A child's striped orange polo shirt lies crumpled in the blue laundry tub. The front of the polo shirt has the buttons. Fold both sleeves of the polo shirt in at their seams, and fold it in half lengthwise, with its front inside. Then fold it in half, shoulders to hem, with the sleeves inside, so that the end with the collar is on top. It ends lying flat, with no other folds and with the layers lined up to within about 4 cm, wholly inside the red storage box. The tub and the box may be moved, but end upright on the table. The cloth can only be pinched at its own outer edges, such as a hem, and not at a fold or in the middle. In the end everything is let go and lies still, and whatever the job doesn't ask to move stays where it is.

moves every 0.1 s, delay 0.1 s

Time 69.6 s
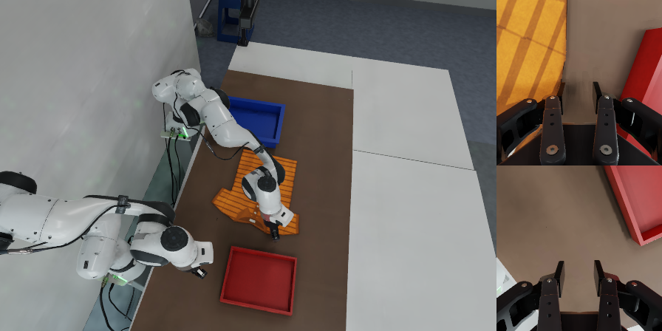C558 R449778312500600500578500438037e334681329 L529812354514596477511475404035e454729468

L501499501
hold
hold
hold
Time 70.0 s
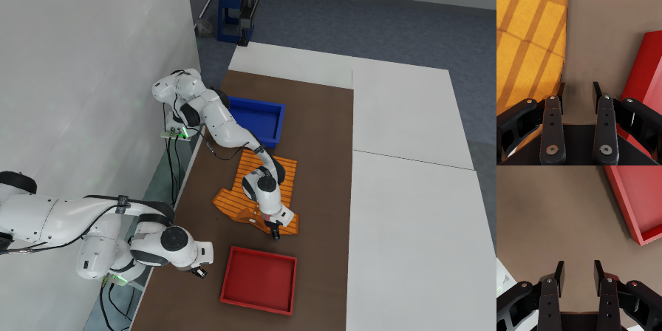C558 R449778312500600500578500438037e334681329 L529812354515596477511475404035e454729467

hold
hold
hold
hold
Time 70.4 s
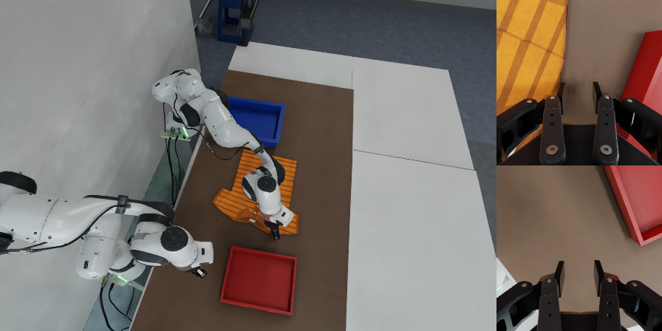C558 R449778312500600500578500438037e334681329 L529812354515596477511475404035e454729467

hold
hold
L499491503
L497483505
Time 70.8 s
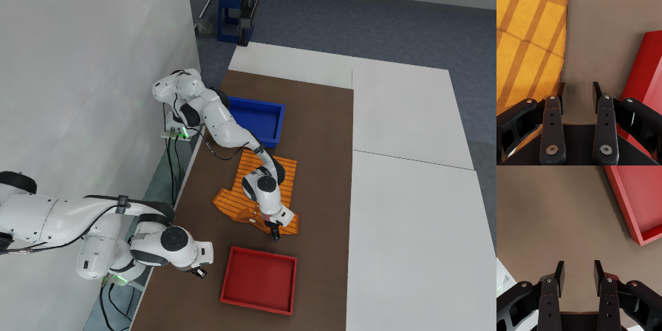C558 R449778312500600500578500438037e334681329 L529812354515596477511475404035e454729467

R500502510500499500500 L498470509500496501500
R501503519 L498458514499492502500
R502507542500496500500 L503460518498483504500
R503510562500494500500 L506468523497476506500
